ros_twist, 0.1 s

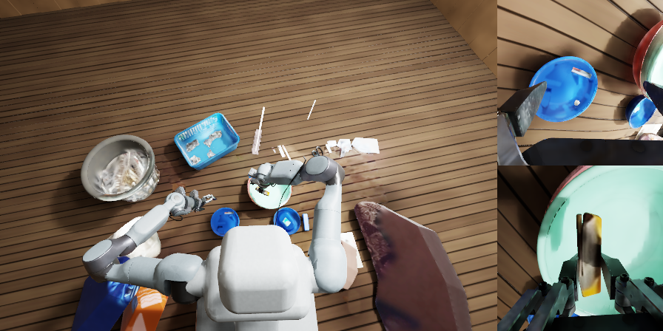R 449 -71 159, 0 1 -100, 87 -50 -1, 24. L 369 240 206, 19 -43 -88, 42 -78 47, 101. Camera 30 13 1517, 40 0 -92, -3 -100 -1

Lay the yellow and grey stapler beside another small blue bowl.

right_twist: {linear: {x: -0.091, y: 0.074, z: 0.011}, angular: {x: 0.05, y: -0.02, z: -0.67}}
right_gripper: {position: 0.000}
left_twist: {linear: {x: 0.000, y: 0.000, z: 0.000}, angular: {x: 0.00, y: 0.00, z: 0.00}}
left_gripper: {position: 0.101}
